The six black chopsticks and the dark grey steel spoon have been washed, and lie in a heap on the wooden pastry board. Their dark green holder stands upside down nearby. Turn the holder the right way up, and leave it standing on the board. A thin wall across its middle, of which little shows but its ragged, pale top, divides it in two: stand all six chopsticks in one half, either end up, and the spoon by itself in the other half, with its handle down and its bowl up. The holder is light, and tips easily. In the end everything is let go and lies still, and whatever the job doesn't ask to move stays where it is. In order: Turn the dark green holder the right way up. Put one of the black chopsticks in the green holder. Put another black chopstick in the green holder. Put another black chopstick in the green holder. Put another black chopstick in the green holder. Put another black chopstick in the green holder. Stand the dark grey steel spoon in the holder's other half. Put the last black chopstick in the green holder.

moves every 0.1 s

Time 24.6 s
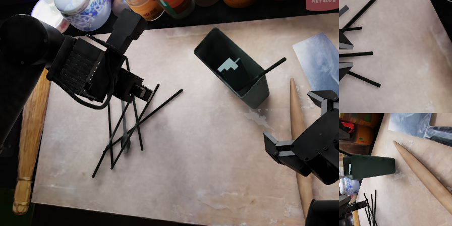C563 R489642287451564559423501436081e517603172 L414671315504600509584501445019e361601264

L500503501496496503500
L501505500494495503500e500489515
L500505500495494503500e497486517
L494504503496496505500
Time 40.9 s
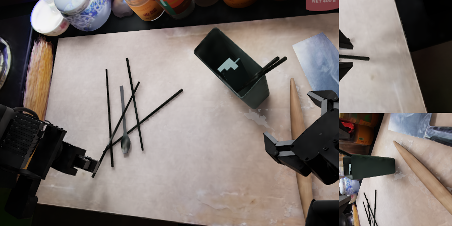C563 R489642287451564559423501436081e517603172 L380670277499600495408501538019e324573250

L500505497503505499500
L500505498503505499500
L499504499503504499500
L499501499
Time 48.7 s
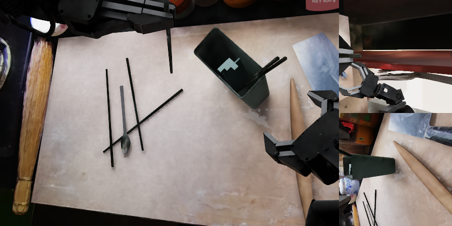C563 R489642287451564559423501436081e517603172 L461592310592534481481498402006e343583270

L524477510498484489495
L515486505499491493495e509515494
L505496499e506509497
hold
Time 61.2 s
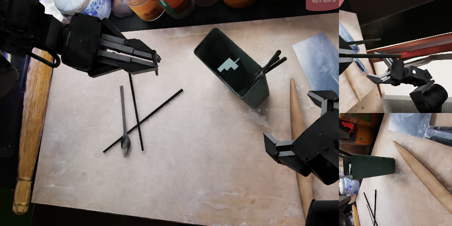C563 R489642287451564559423501436082e517603172 L447611304591533476470514406005e337588257

L528473501497488485496e508517486
L528473500497488485495e510520485
L529472500497488484496
L517483499498493491496
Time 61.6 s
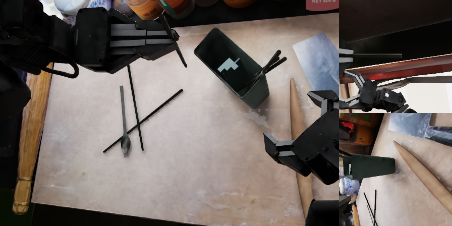C563 R489642287451564559423501436082e517603172 L458601305599514492490515402005e340594253

L505494497499499497496
hold
hold
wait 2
L512499498
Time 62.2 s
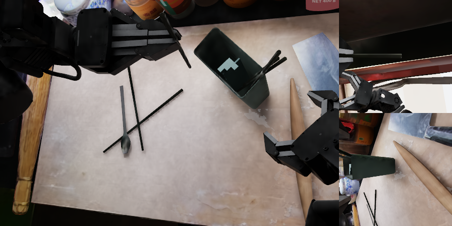C563 R489642287451564559423501436082e517603172 L459600305599512492491515402005e341595253

L524498496
L534496493
L537494493
L534494493
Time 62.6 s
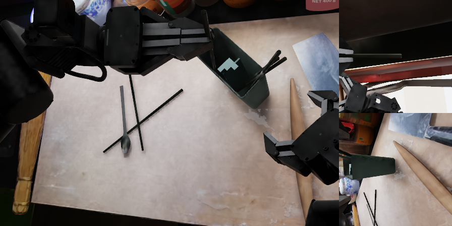C563 R489642287451564559423501436082e517603172 L472600303599513493491514401005e349599255

L530504496
L529516498e527516500
L520514499e520513497
L508519500
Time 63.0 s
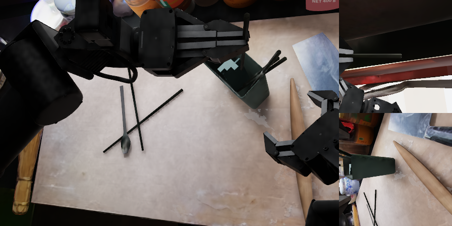C563 R489642287451564559423501436082e517603172 L481605302599512492490515402005e357604256

L499530505
L498528503
L498527503
L498531505
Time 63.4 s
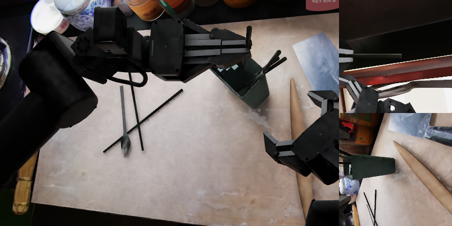C563 R489642287451564559423501436082e517603172 L480616304599512492490516402005e359605255

L499526503
L499522502
L499523503
L499521503e509506494
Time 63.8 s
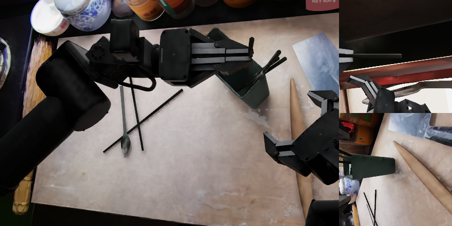C563 R489642287451564559423501436082e517603172 L479626305599512492490515402005e362607254

L500516502e509506495
L499514503
L499515502
L500510501
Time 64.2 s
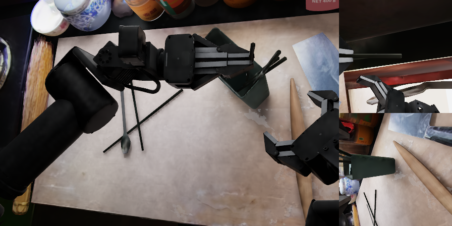C563 R489642287451564559423501436082e517603172 L478631306599512492491515402005e365609253

L500508501
L500507501
L500506501
L501505500
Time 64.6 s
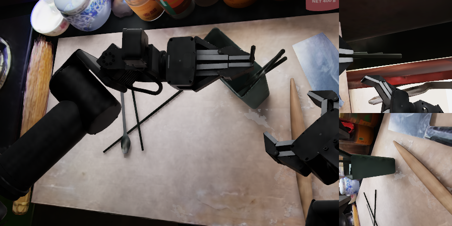C563 R489642287451564559423501436082e517603172 L478634307599512492491515402005e366609253

L501505500
L501505501
L500503501
L501501500500499500516
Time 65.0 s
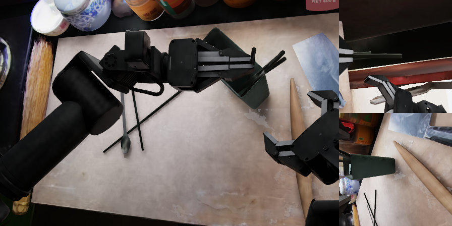C563 R489642287451564559423501436082e517603172 L478636307599512493491514401006e367609253

L501500500500499500516
L500501500500500500512
L500501500
hold
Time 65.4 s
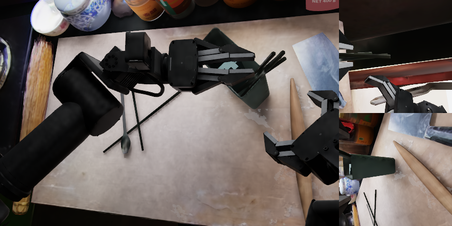C563 R489642287451564559423501436082e517603172 L478636307599512493491514401019e367609252

hold
hold
L488496501
L475493502
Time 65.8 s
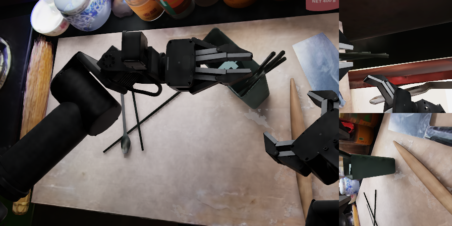C563 R489642287451564559423501436082e517603172 L475635307599512493491514401019e365609252

L464497501501503503500
L462501497501506506500
L465501498501505507500
L467504497502507510500
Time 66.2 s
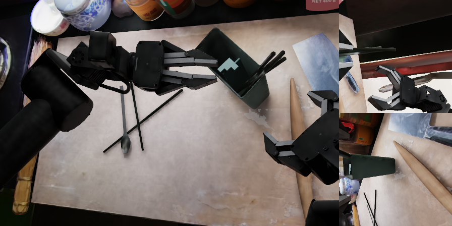C563 R489642287451564559423501436082e517603172 L461635306597520485482514403019e355604252

L468509493503511513500
L467510492504512515500
L468509493505511515500e484487505
L468510492506512514500e487489504
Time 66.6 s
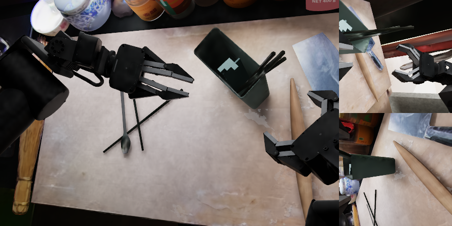C563 R489642287451564559423501436082e517603172 L448640302587540471463514408019e348599255

L469509492505511513500
L469511493506511513496
L469512493507512513500
L470512493507512513500
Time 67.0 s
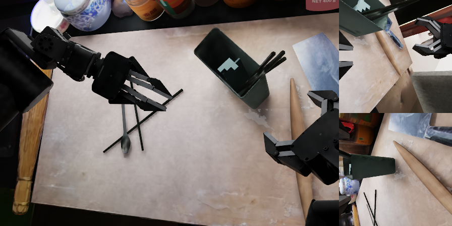C563 R489642287451564559423501436082e517603172 L435645298571558461445512417016e343594257

L471512493507511513500
L471513493508512512500
L472515492509512512500
L473516493509511512500
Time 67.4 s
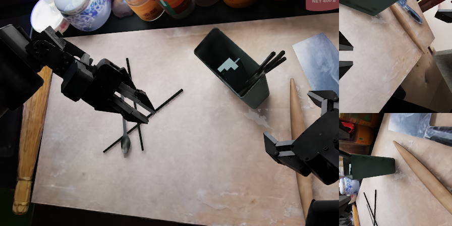C563 R489642287451564559423501436082e517603172 L424651295553574459430510430016e340590258

L473516492509512511500
L473517493509512511500
L474517493510512510500
L477517493511512509500
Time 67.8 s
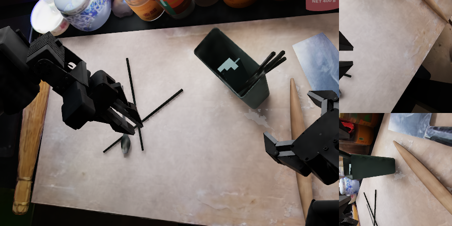C563 R489642287451564559423501436082e517603172 L413659292533587463417508444016e338588258

L479517494511512509500
L485517495511512509500e500503496
L490517497511511508500e502505496
L498510496505506504500
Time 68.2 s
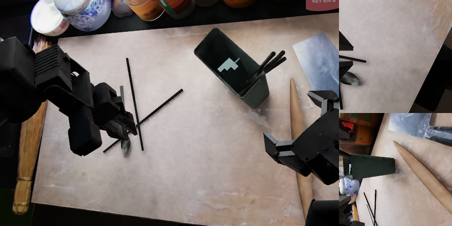C563 R489642287451564559423501436082e517603172 L407665292517595473409505458016e337588257

L501509497505506503500
L500511499508508504500
L501511498507508504500
L501506498503504502500
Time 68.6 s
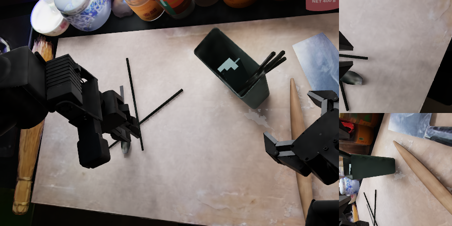C563 R489642287451564559423501436082e517603172 L406670291509598481405503468016e338589257

L502505498503503501500
L501505500504504501500
L501506498504504501500
L501505499504504502500
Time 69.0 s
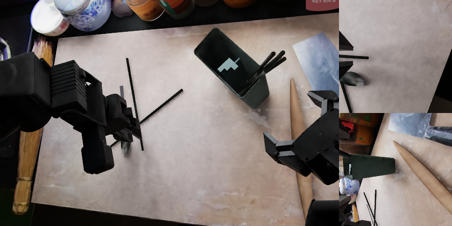C563 R489642287451564559423501436082e517603172 L406672292506599487404502473016e338590256

L501505498503504502500
L502505498503503501500
L501504499503503501500
L501502498
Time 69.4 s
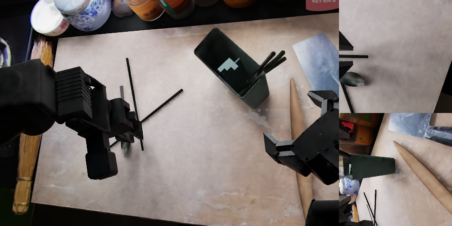C563 R489642287451564559423501436082e517603172 L406674292503600491403501477016e339590256

L501501498
hold
hold
L501507499
L500513499498500500500
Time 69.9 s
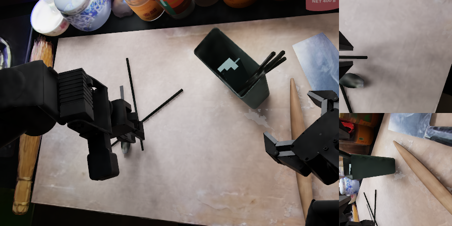C563 R489642287451564559423501436082e517603172 L407674292504600491403502478016e339591256

L499514498
L500511500
L500508501
L500506500
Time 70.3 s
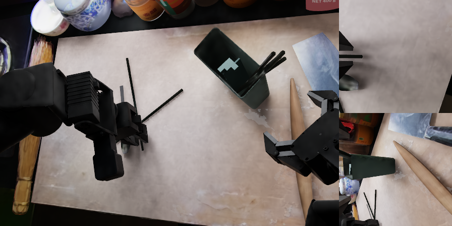C563 R489642287451564559423501436082e517603172 L406679291503599489403501478016e341592256

L500504500500500500484
L500502500500500500484
L500492500500500500493
L499484500
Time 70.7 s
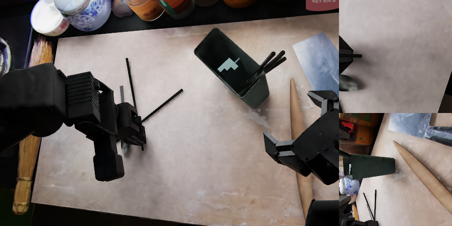C563 R489642287451564559423501436082e517603172 L407679291503599489403501478004e341592257

L501471503499498499500
L503463505497496499500
L511461509493492498496
L517464510489488497496
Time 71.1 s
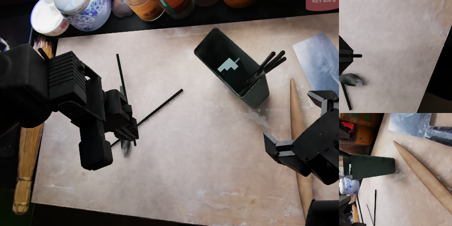C563 R489642287451564559423501436082e517603172 L410664291507598480405500469004e339590258

L521467512489487496496
L520469512489487496496
L520470512488487495496
L520470512489487494496
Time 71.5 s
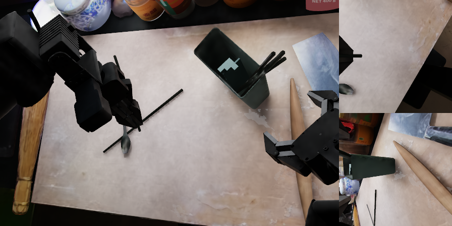C563 R489642287451564559423501436082e517603172 L418652295518592464412499452004e343591262

L520470512489486493496e504493513
L520470511489487493496e502491513
L517470513490487494496
L518470512490487493496
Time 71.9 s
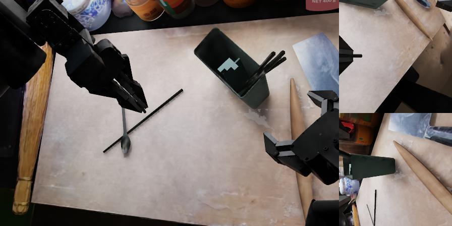C563 R489642287451564559423501436082e517603172 L425641297533583456422498438004e345589266

L519470511490487491496
L520470510490487491496e500495506
L520471510491486491496e498494505
L517470511492487491496
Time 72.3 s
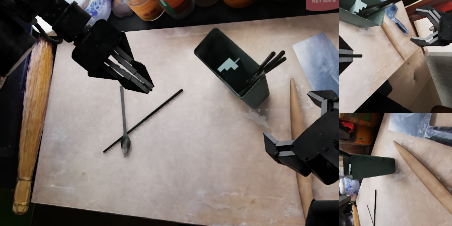C563 R489642287451564559423501436082e517603172 L435627301555569452437496423004e346588268

L517469510492487490496
L519470509492487489496
L520471508492487488496
L520471509493487488496
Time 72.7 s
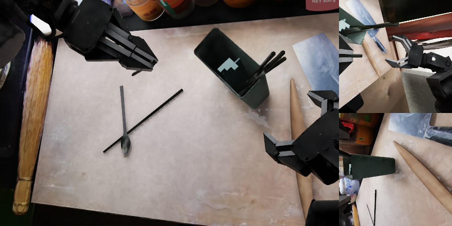C563 R489642287451564559423501436082e517603172 L443615305573553458452496412004e346590266

L519471508494487488496
L519470508494487488496
L519471508494487488496
L520471507495487487496
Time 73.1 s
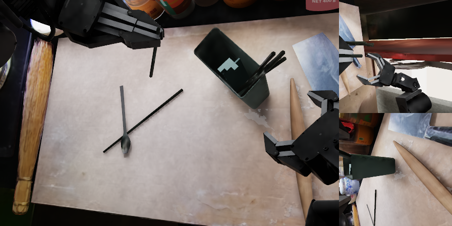C563 R489642287451564559423501436082e517603172 L452603309588536470470495405004e348594263

L519470507495487486496
L519471507496488486496
L519471508497488487496
L519470507497487486496e521521484
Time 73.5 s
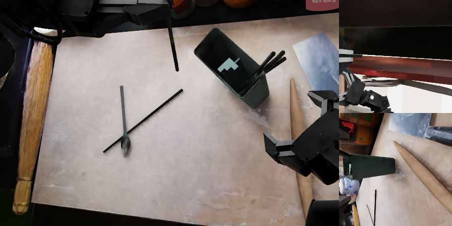C563 R489642287451564559423501436082e517603172 L460590313598516486487494401004e352599259

L511482503498493491496e515515488
L504495498499498497496
hold
hold
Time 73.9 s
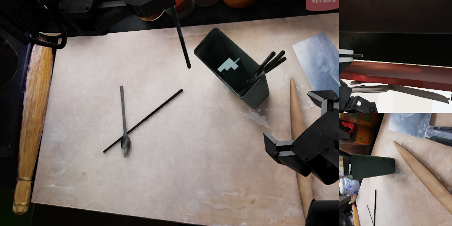C563 R489642287451564559423501436082e517603172 L462587313599511490491494401004e356603257

hold
hold
L511500499
L523500497
L534498493
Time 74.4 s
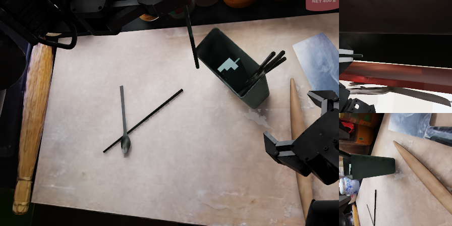C563 R489642287451564559423501436082e517603172 L468588313599512491492494401004e359604258

L537497493
L533497494
L529507495
L528518496
